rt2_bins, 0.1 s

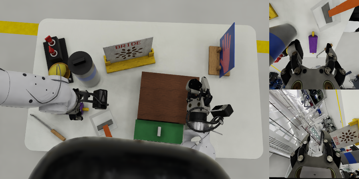R 394 -212 247, 100 -3 -4, -2 53 -85, 35. L 287 203 131, 1 -12 -99, -100 -6 -1, 80. Camera 170 -9 1092, 20 2 -98, 8 -100 0

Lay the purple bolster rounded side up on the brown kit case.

0 128 128 128 128 128 128 182 127 131 125 128 128 128 88
